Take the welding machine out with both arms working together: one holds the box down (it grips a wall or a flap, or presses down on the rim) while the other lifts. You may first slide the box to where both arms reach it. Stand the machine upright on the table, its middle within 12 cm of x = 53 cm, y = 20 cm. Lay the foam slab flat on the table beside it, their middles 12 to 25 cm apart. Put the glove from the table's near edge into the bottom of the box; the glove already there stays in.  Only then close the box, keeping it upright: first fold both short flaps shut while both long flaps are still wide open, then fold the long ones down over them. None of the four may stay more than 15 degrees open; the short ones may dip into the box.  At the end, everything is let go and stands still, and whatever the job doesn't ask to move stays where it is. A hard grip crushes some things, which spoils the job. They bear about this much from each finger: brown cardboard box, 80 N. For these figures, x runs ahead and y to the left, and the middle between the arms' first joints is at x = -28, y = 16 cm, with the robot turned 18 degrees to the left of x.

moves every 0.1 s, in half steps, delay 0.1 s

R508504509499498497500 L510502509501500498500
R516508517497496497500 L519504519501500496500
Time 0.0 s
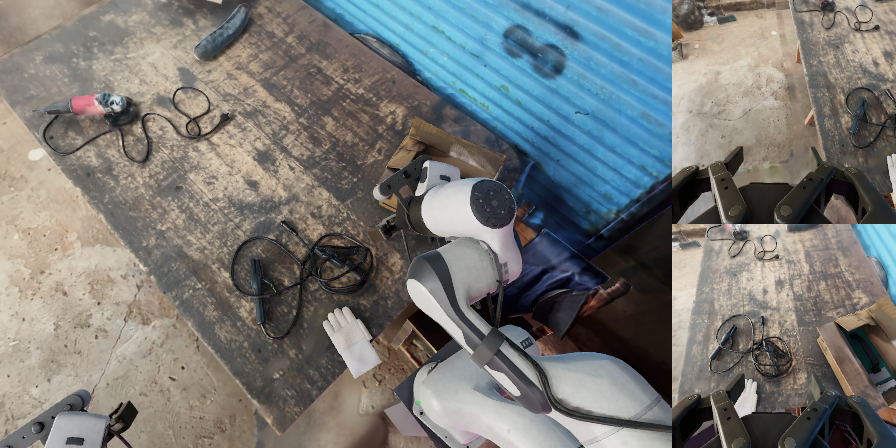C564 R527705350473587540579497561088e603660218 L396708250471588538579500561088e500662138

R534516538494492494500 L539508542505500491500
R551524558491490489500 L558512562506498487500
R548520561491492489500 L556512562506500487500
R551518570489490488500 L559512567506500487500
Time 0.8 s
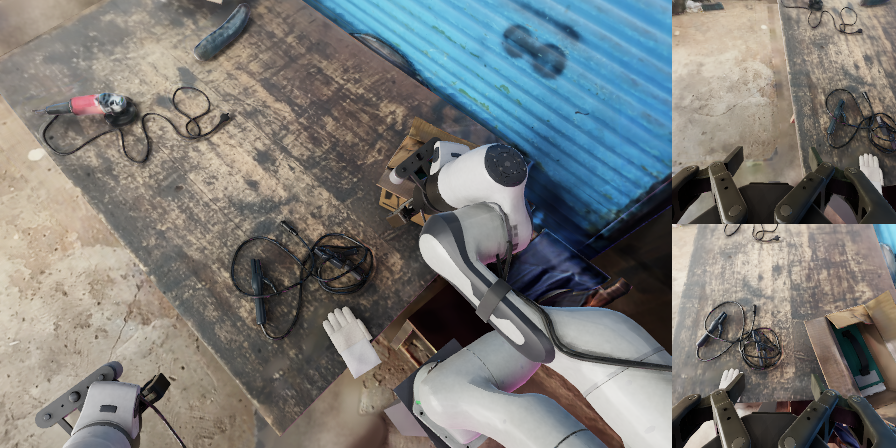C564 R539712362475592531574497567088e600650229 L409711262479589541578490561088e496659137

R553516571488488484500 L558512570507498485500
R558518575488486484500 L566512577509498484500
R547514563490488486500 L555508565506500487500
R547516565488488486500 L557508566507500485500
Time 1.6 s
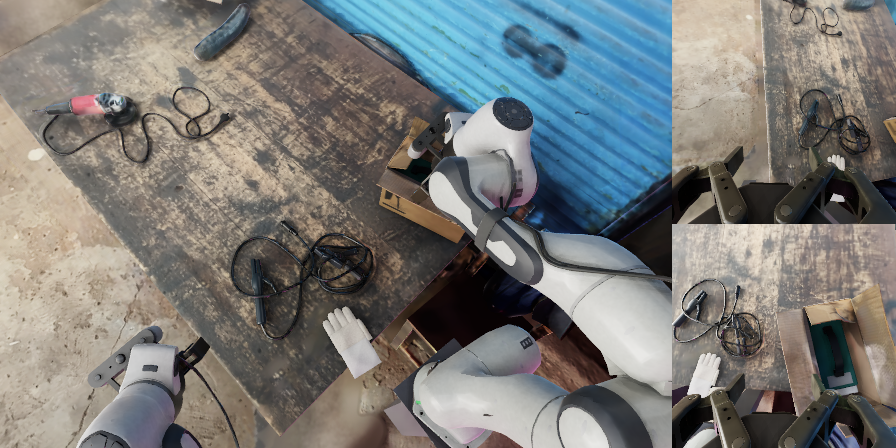C564 R554719379482596520567496575088e593638249 L426715279489588547576477561088e488652141

R548518567486486485500 L561506573507498483500
R555518574486486483500 L567506580508498482500
R545514564488488486500 L556506568505500485500
R544516566488488486500 L558506570505500485500
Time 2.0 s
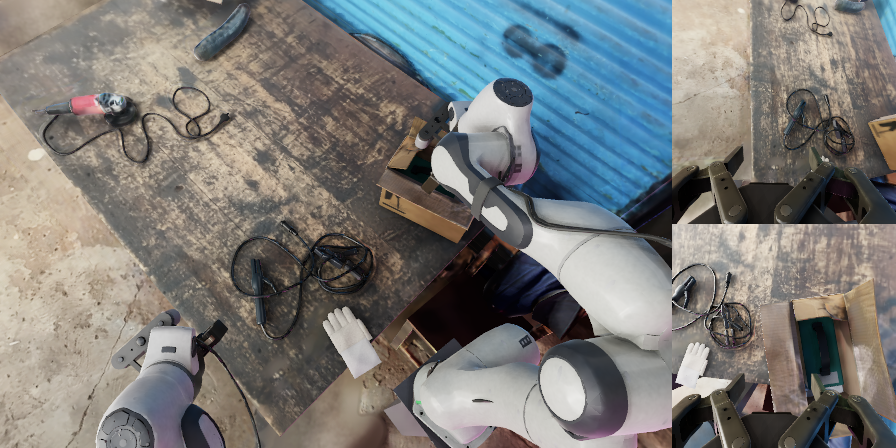C564 R561723387487598515562497578088e588635261 L434717288495587550573470561088e484648144

R546516569486486485500 L561506573505498485500
R551518572485486487500 L569506580507498483500
R539512562487490490500 L558506568507498485500
R533512561488490492500 L560506571505500485500
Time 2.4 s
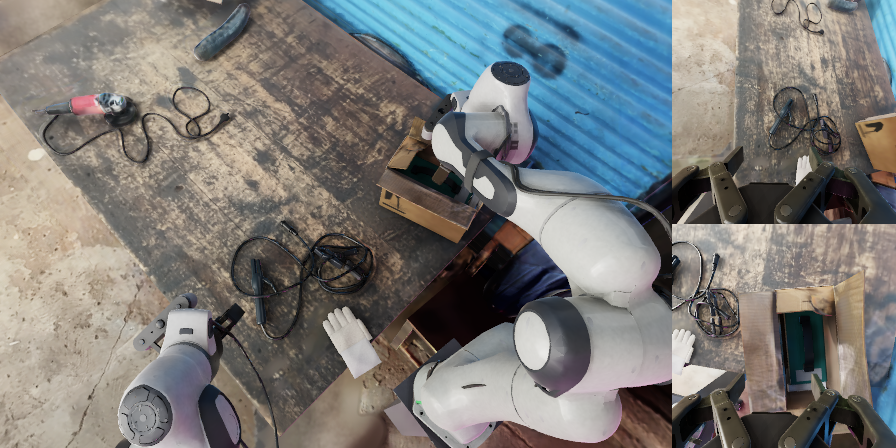C564 R569726395493599509557496582088e582633272 L442718297500586552571464560088e479643150

R528512557488490492500 L563508574505498483500
R530512558488490492500 L571508581507498483500
R524506549489492495500 L560506569507498485500
R519504541491494495500 L562508572505498485500
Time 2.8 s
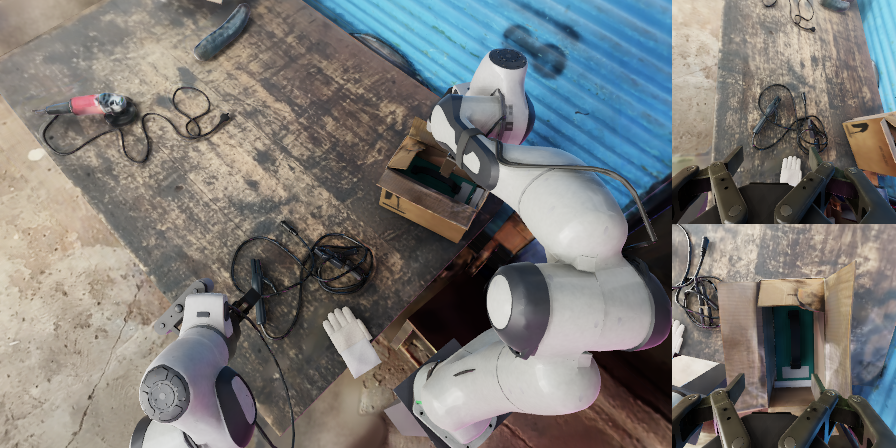C564 R575729402498600504553498585088e576633282 L451720305505584554569458559088e475639157

R513500533492494498500 L563508574505498483500
R510500528494494498500 L569508580508498482500
R507496523496496501500 L558506568507498485500
R503494516 L562510572505498485495
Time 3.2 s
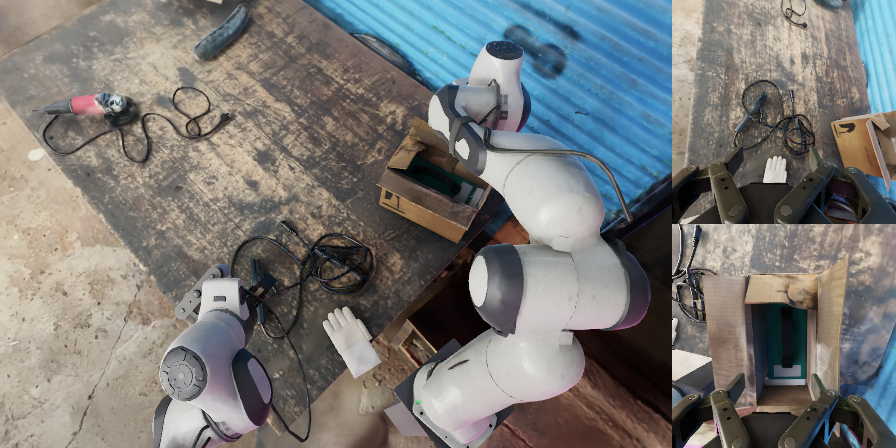C564 R578731406500600502551498586088e572634289 L459722314510582557565452558088e472636165

R501494511 L563508574505498485495
R500492508 L571508581507498483495
R498492508 L560506569507498485500
R498492508 L562510572507498485500
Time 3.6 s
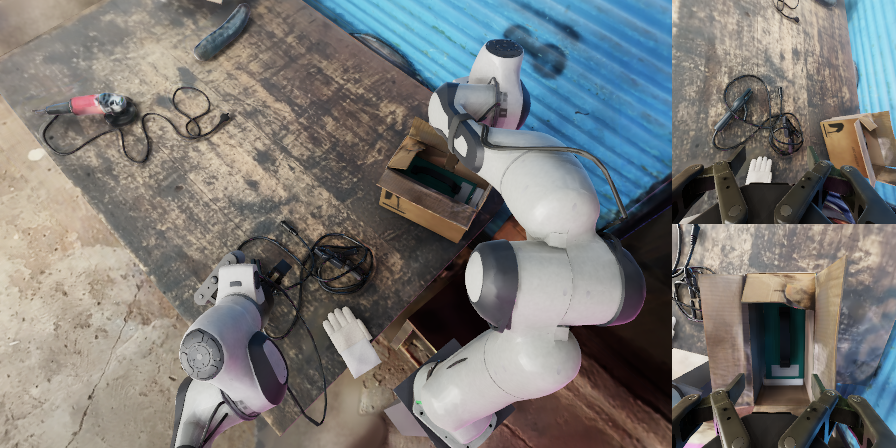C564 R578731407501600502551498586088e571635290 L468723323515580559562446557083e469634174

R500494508 L562510576507498483500
R500498506 L569508582507498483500
R499500504 L558508570506500487500
L557510572508502488500
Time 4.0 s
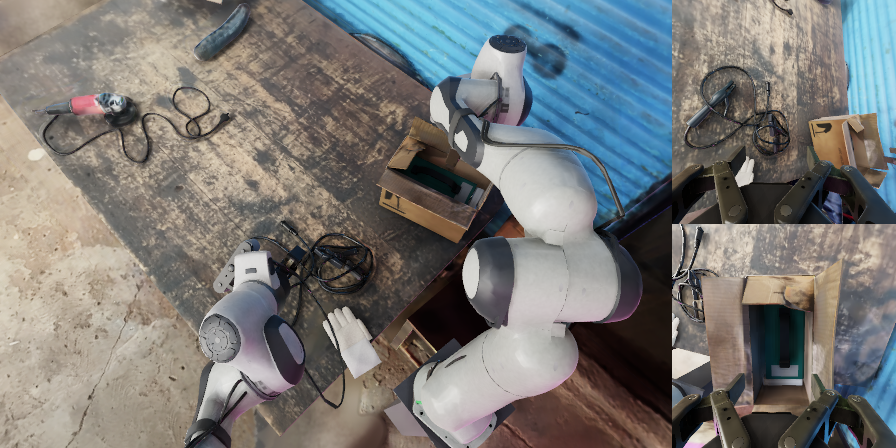C564 R578730408499600501551500586088e571635291 L477725331520577561556440557083e466633184

L560510575508502488500
L567510582509502486500
L554508569507502490500
L555508574507500490500
